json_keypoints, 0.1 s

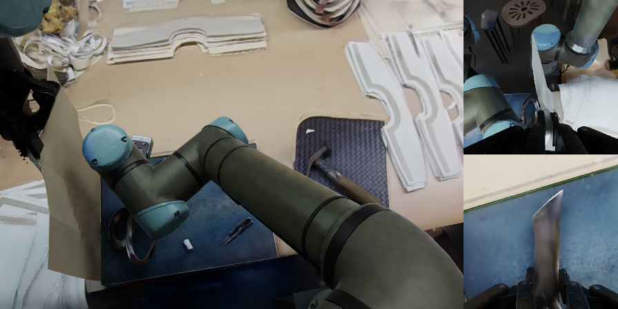R 353 133 66, 0 0 -100, -33 -95 0, 31. L 334 203 466, -44 3 -90, 8 100 0, 9. Camera 114 -23 899, 35 -6 -94, -18 -98 0
{"right": {"points": [353.2, 133.2, 185.6, 361.6, 157.5, 65.7, 344.9, 109.2, 65.6]}, "left": {"points": [386.3, 199.2, 573.3, 334.9, 217.8, 465.5, 332.5, 188.8, 465.6]}}

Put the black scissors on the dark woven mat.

{"right": {"points": [356.1, 129.4, 186.5, 359.7, 139.0, 66.6, 352.9, 120.2, 66.5]}, "left": {"points": [386.5, 199.2, 573.3, 334.5, 213.3, 465.6, 332.9, 193.3, 465.6]}}
